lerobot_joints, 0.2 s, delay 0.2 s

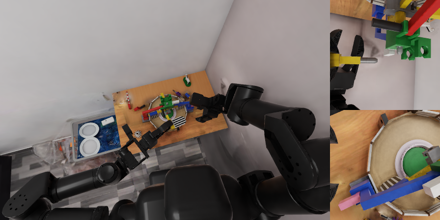R joints 11 -177 -2 -131 -115 -1 29, 372 -152 123, 11 26 -96, 94 -35 2, 52. L joints -116 81 -140 -162 161 -23 -5, 322 14 204, 52 -84 -13, 10 -9 99, 16. Camera 163 52 908, 31 -4 -95, -15 -99 -1
{"right_j1.pos": 11.2, "right_j2.pos": -177.5, "right_j3.pos": -2.3, "right_j4.pos": -131.5, "right_j5.pos": -114.7, "right_j6.pos": -0.8, "right_j7.pos": 29.2, "right_grip.pos": 55, "left_j1.pos": -116.4, "left_j2.pos": 80.5, "left_j3.pos": -139.9, "left_j4.pos": -162.0, "left_j5.pos": 160.7, "left_j6.pos": -23.0, "left_j7.pos": -5.2, "left_grip.pos": 17}

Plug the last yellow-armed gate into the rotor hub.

{"right_j1.pos": 11.2, "right_j2.pos": -177.5, "right_j3.pos": -2.3, "right_j4.pos": -131.5, "right_j5.pos": -114.7, "right_j6.pos": -0.8, "right_j7.pos": 29.2, "right_grip.pos": 55, "left_j1.pos": -109.5, "left_j2.pos": 72.8, "left_j3.pos": -142.4, "left_j4.pos": -156.2, "left_j5.pos": 157.6, "left_j6.pos": -24.7, "left_j7.pos": -15.3, "left_grip.pos": 0}
